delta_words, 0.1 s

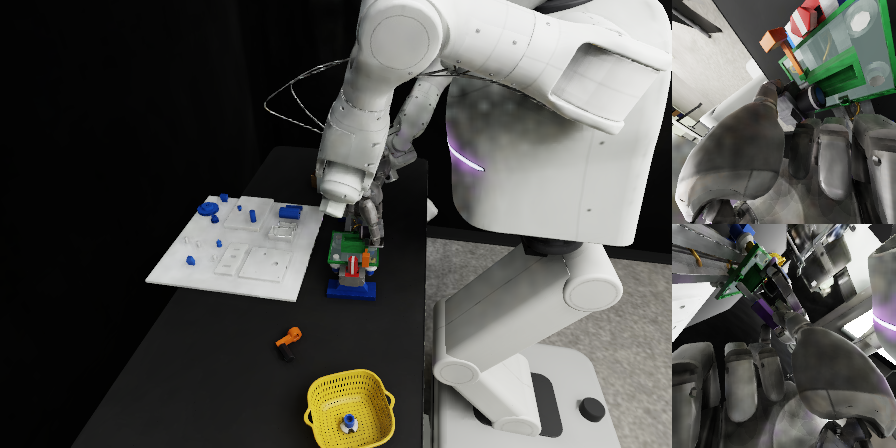R 74 557 856, -6 42 -91, 99 10 -1, 13, tips -42 -84 194, -41 -104 195, -24 -78 97, -5 -82 91, 16 -87 80. L 86 601 736, 10 97 -22, 4 22 97, 58, tips -52 63 200, -52 136 200, -25 77 99, -5 79 94, 14 83 85. Camera 733, 0 61 79, 100 0 0

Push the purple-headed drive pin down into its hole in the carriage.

R right 0 close 13t500500500 L left 3 tipaway 0 close 44t500500500l500500500
